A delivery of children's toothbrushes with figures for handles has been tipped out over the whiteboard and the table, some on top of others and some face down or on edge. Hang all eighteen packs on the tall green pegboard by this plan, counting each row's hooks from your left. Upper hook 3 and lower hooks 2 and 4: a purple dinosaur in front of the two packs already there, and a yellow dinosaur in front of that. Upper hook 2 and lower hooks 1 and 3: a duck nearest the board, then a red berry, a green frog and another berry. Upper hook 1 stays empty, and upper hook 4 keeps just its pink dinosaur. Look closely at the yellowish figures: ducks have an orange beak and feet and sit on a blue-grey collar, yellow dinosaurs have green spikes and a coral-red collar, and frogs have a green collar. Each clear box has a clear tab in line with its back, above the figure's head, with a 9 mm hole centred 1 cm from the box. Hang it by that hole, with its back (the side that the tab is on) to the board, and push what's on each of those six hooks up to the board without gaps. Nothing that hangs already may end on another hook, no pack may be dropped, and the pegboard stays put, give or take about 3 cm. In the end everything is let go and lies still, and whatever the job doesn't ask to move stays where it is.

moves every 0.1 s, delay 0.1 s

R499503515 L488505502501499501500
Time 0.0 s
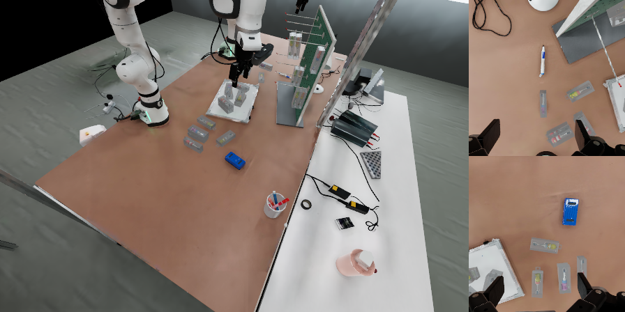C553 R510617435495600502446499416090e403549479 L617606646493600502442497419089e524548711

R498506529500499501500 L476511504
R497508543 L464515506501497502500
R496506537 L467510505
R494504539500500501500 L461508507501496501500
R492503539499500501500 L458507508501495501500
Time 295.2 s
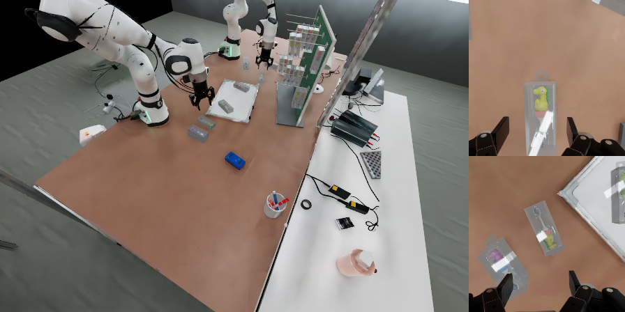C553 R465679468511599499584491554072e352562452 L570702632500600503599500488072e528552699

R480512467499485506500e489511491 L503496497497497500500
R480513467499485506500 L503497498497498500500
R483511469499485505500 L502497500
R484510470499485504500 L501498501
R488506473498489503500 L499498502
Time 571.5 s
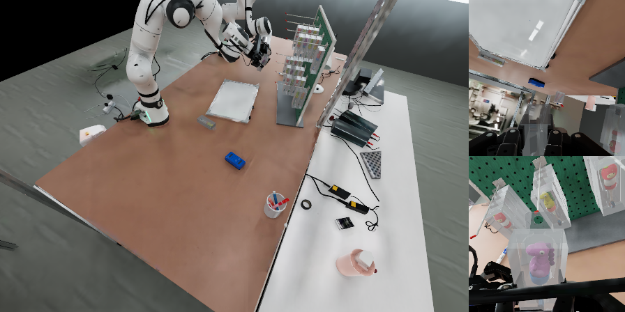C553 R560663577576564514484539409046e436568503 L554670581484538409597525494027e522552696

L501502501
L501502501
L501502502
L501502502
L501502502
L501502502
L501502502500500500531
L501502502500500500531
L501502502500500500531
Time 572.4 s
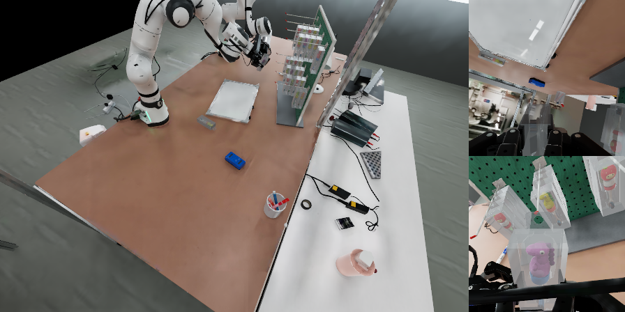C553 R559663576576564513484538409046e436568503 L554670580484538409597525494031e522552696

L501502501500500500523
R499499503 L501500501500500500510
R499499504
R499499504
R499499504
R499500504
R499500504
R499500503
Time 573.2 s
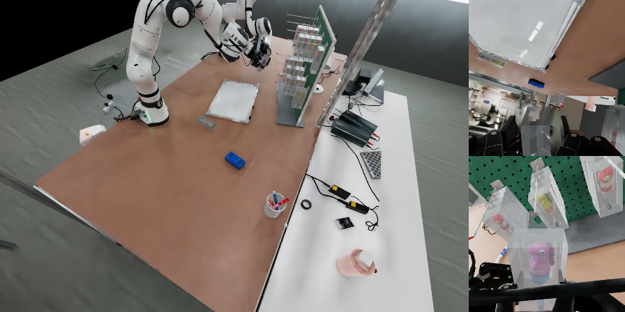C553 R560663576576564512483538409046e436568503 L555671581484538409597525494058e522552696

R500500503
L502494511
L504489523
R495495499 L506483536
R488490498 L505476546
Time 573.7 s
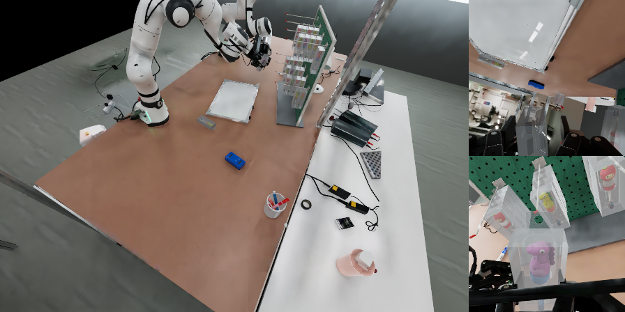C553 R559663576576564513484538409046e436568503 L556672583484539409597524493058e522551697

R486488497 L502473542
R485491481497501500490 L500474536501501498518
R486496465495502501490 L499478530503503494518
R489499453493502501490 L499482525506505492518
R494503445492502500490 L500484522506507491505
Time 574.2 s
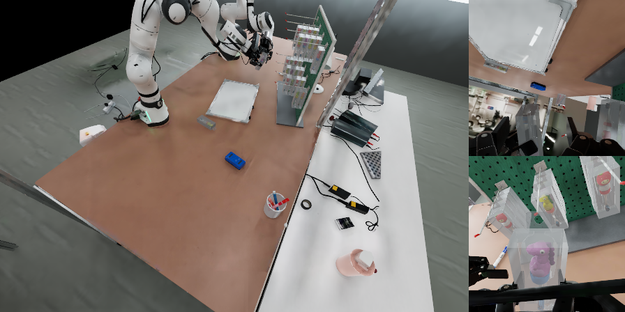C553 R556660573576564512485536408046e432565502 L558667595483541411598519490073e521548708

R496506444492501500490 L502485520506508490500
R497508445492501500490 L503487519505509490500
R498506460494501500490 L503489515504505493500
R498506462494500500490 L503489515503506493500
R498505461493500500490 L502489516504507492500
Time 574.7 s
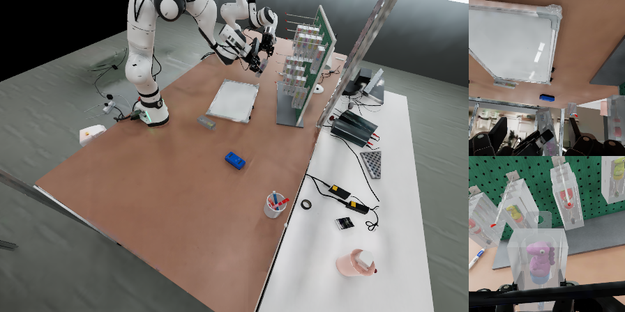C553 R555662555576564505484527405046e429561498 L559665600478550416597507478076e519547715

R498506455492500500490 L503489518504509491500
R498504463494500500490 L504488514503506493500
R497504461494500499490 L505486514502506493500
R497504459493500499490 L505487515502508492500
R496505453492500499490 L505487517502510491500
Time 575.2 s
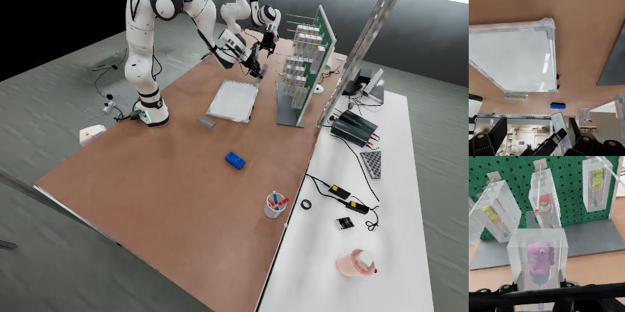C553 R555665541576564500485518403046e428560495 L560664605473556422594498466076e519547718

R497503463495501499490 L505486512501506494500
R496502461495501499490 L504485512501507494500
R496502460494502499490 L504485512501508493500
R495502454493502499490 L504484514501511492500
R496501464495502499490 L505484510500507495500
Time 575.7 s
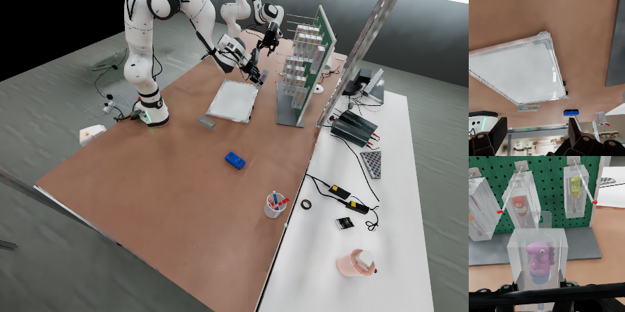C553 R554668527577564494487508401046e426559492 L561664611469562428588490453076e518547721

R500500461495502499490 L506483511500508494500
R505500460495501499490 L507483512500509492500
R508500456494501499490 L508483513500511491500
R513503465496501499490 L510481516500514489500
R517507478 L511480520500517487500
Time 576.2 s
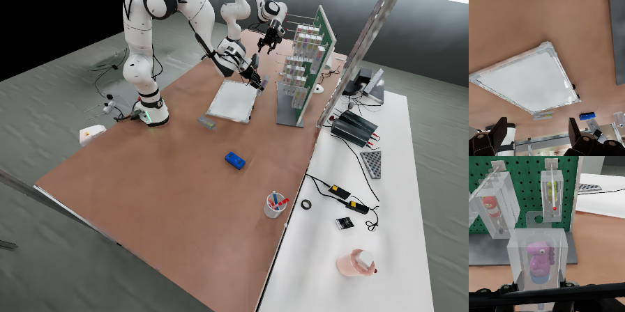C553 R555669512577563489486499401046e426558490 L562663616465567435579484440076e517547725

R516506492 L513479522500519484500
R515506500 L514478524499519483500
R514505502 L513478524499519483500
R513505502 L512478525500519483500e482501520
R513504502 L512478526500519482500
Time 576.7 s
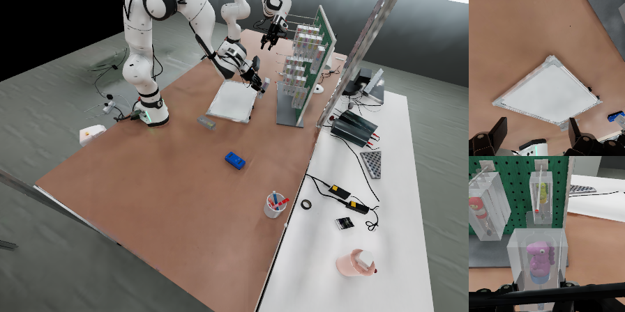C553 R556670508577562487485498401046e427559489 L566660626463576447557473422076e515547729

R512504502 L513478526501519481500
R511504502 L513478527502519481500
R508504502 L512477527502519481500
R504503501 L512477527503519481500
L513477528503519481500
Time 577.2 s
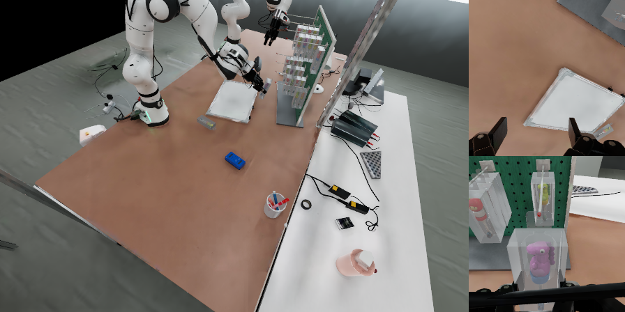C553 R559671508577562488486498401046e429560489 L570657638468586460528468410076e510548735

L513477529504519481500
R498497499 L513477530505519481500
R498497499 L512477531506519481500
R498497499 L512477531506519482500
R498497500 L512477532507519483500
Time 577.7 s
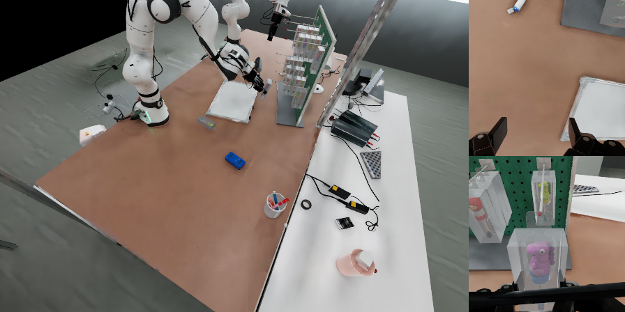C553 R559671508577563488486498401046e430561489 L576653650479594474498473404076e503549741

R498497500 L512477534508520483500
R498497500 L511478533508519485500
R498497500 L510479530507517487500
R498497500 L508481524506515489500
R498498500 L507482520505512491500
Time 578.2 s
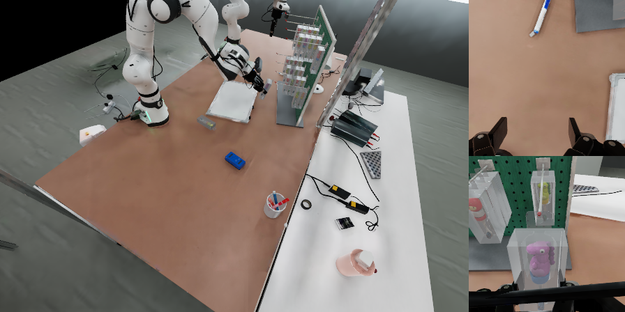C553 R559671508577562488486499401046e430561489 L580649663491599489471487405076e497551745

R498499500 L506484515504510493500
R497500500 L505485512504508494500
R497501500 L505486510503507495500e486503501
R497501500 L505485508503506495500
R497501500 L505484507502505495500
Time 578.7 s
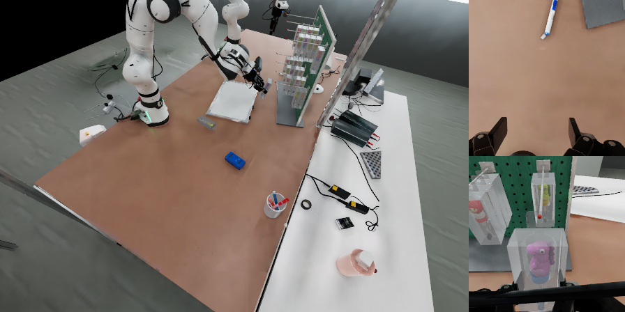C553 R559671508577562488486499401046e429561489 L582648670495600497460495409076e495552746

R497501499 L505484507502505495500
R498500499 L505484506502505495500
L504484503501504496500
L504485501500502496500
L503485499499501496500
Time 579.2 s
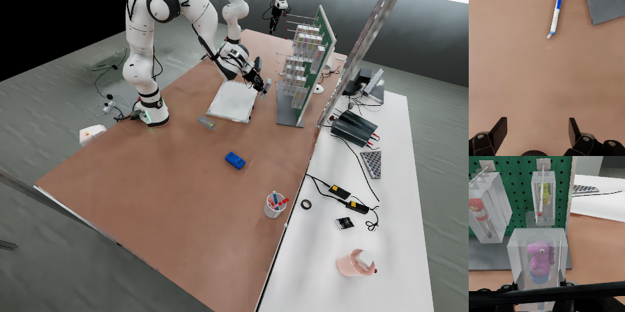C553 R559671509577562488486499401046e429561489 L583647673497600501455499410076e493552746

L503486498499501496500
L503486498499501496500
L503486498499501497500
L502487498499501497500
L501491499
L500496500
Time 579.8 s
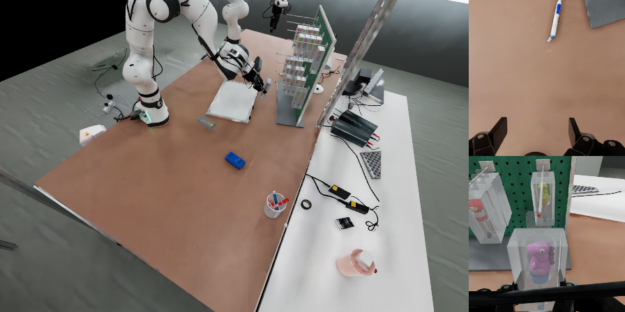C553 R559671508577562488486499401046e429560489 L583644672500600500455500411076e492552746

hold
L500502500
L500503500
L500503500
L500503500
L500503500
L501503499
L501503499
L501503499
L501503499
L501502499
L501502499
L502501499
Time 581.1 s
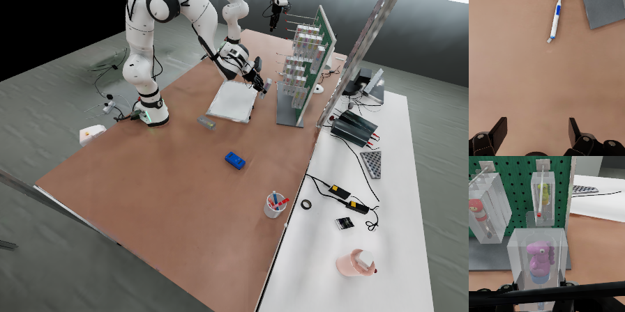C553 R559671508577562488486499401046e429560489 L583643673500600500454500411076e491553747

L502501499
L502501499
L502500499
L502500499
L502499499
L501499499
hold
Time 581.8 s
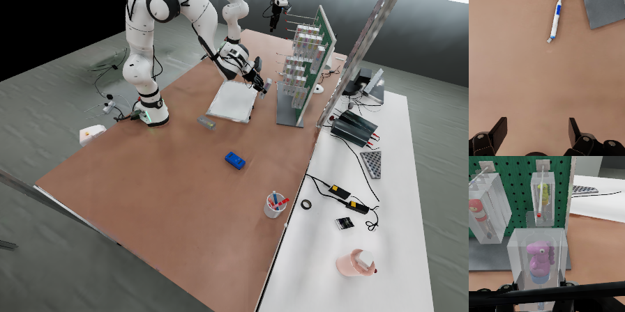C553 R559671508577562488486499401046e429560489 L583644673500600500454500411076e491553747

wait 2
R502501500
R503501501
R504501501
R505502501
R506502500
R506503500
R506503501
R507503501
R507503501
R507504501
R508504501
R508504501
R508504501
R508504502
R508504502
R508504502
R506503501
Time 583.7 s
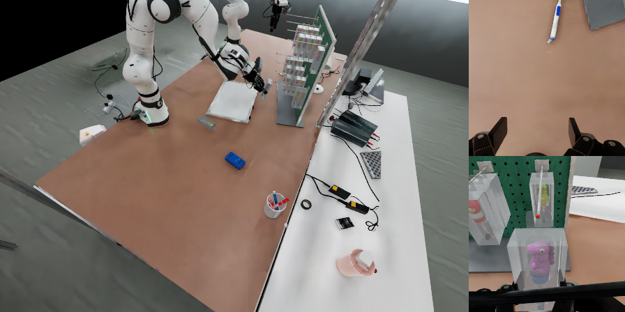C553 R560671508577562487485499401046e430561489 L584643672500600500454500411076e491553747

R503501501
R501500501
hold
hold
R500499501
hold
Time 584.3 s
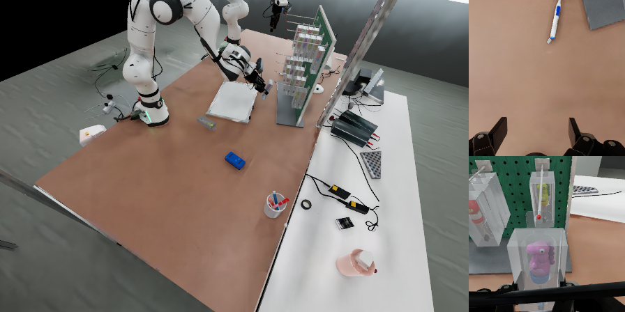C553 R562672508577562487485499401046e431562489 L584643672500600500454500411076e491553747

hold
hold
hold
hold
hold
hold
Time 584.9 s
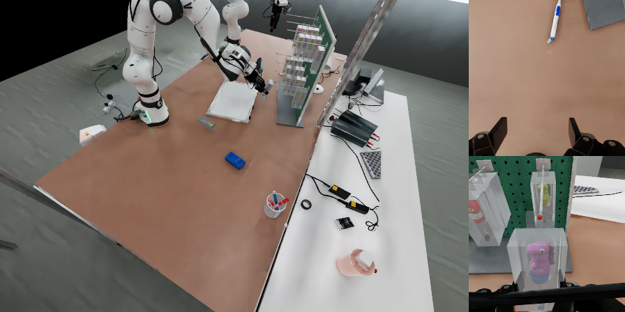C553 R562672508577562488485498401046e432562489 L584643672500600500454500411076e491553747

hold
R500500499
R501500498
R501500498
R502501498
R502501498
R502502498
R502503498
R502503498
R502503498
R503503498
R503503498
R502503499
R502502499
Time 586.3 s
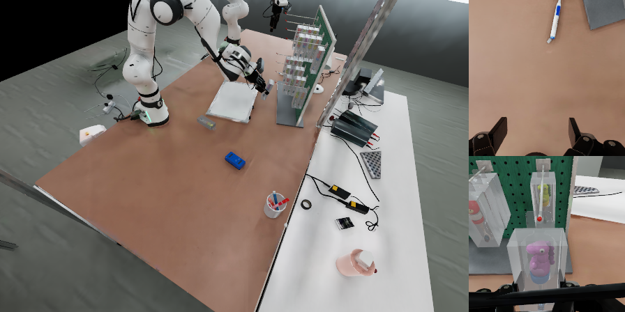C553 R562672508577562488485499401046e432563489 L583643672500600500454500411076e491553747

hold
R501500500
hold
R500500501
R500501500
R501501500
hold
R502502500
R502502500
R503503500
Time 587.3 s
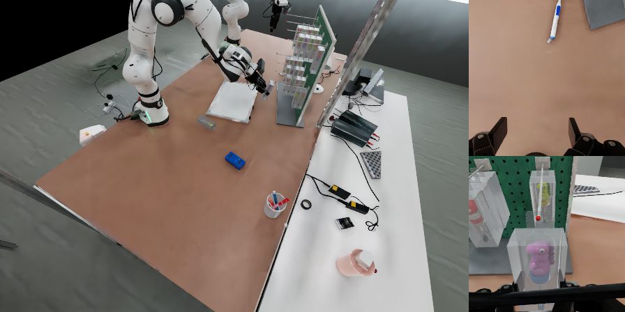C553 R563673508577562488485499401046e433563489 L583643672500600500454500411076e491553747

R503503500
R504503500
R504504499
R505504499
R506504499
